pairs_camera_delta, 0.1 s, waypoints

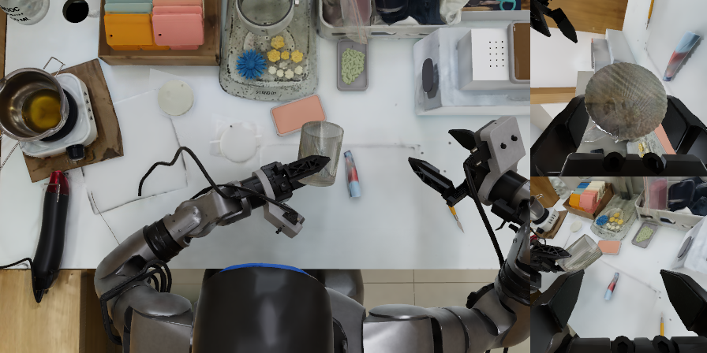R 246 -40 669, -58 -51 63, 80 -49 34, 82. L 85 -14 757, 90 -34 25, -16 28 95, 65. Camera 878, -3 -7 -100

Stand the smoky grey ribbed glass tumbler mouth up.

R: position x=-98 y=-8 z=+22 rotation rx=-20.9 ry=-29.2 rz=-21.2 | L: position x=-9 y=-5 z=-22 rotation rx=+47.1 ry=+7.0 rz=+1.4 grip=-41
